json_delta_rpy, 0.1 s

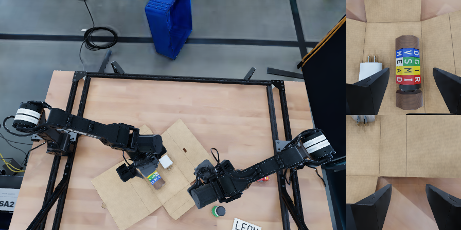R -92 -120 51, 28 24 -93, 64 -77 0, 46. L -81 99 77, -37 -32 -87, -64 77 -1, 59. Camera -224 7 992, 38 1 -92, 5 -100 1

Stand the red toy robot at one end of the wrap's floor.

{"left": {"position": {"x": 2.3, "y": 7.3, "z": 2.6}, "rotation": {"roll": 0.2, "pitch": -0.2, "yaw": 0.1}, "grip": 0.75}}
